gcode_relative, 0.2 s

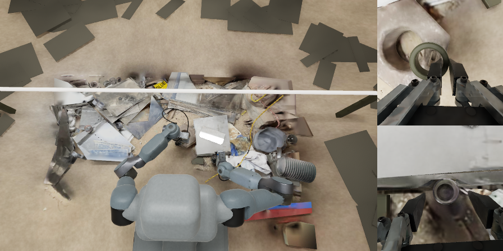R 320 -255 43, 42 5 -91, 10 -100 -1, 64. L 406 20 123, -3 -15 -99, -98 18 0, 10. Camera 62 -46 1572, 32 1 -95, 1 -100 -1

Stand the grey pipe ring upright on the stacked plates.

T1 G91 G1 X1.6 Y0.5 Z-3.2 A0.0 B0.0 C0.0 S62.8
T2 G91 G1 X22.5 Y-7.1 Z-2.3 A0.0 B0.1 C-0.1 S0.0
